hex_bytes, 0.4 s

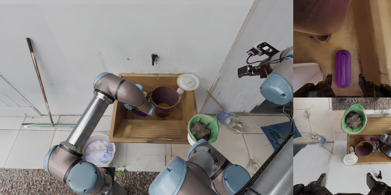R 427 563 474, 0 88 47, -100 -3 4, 88. L -74 1349 754, 0 100 -1, -20 -1 -98, 61. Camera 1856, -1 84 54, 100 1 0

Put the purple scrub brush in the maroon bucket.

8008008008008008000007FD7FB86982A7F88004B8
